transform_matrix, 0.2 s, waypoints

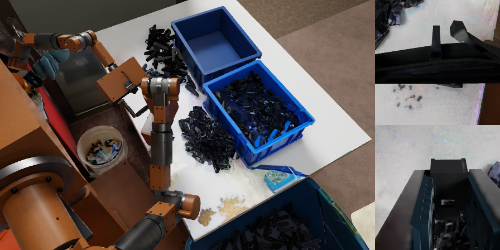R 371 -36 99, 13 -4 -99, 86 49 10, 13. L 364 104 118, 9 -80 -60, -99 -12 1, 76. Camera 113 -465 988, 32 40 -86, 78 -63 0
right matrix: -0.485 0.864 0.134 0.371 0.868 0.494 -0.042 -0.036 -0.102 0.096 -0.990 0.099; gripper: 0.013
left matrix: 0.080 -0.993 0.093 0.364 -0.592 -0.122 -0.797 0.104 0.802 0.009 -0.597 0.118; gripper: 0.076

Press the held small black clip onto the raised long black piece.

right matrix: -0.703 0.678 0.213 0.373 0.700 0.712 0.045 -0.009 -0.121 0.181 -0.976 0.116; gripper: 0.007
left matrix: 0.081 -0.992 0.092 0.364 -0.592 -0.122 -0.797 0.104 0.802 0.010 -0.597 0.117; gripper: 0.060
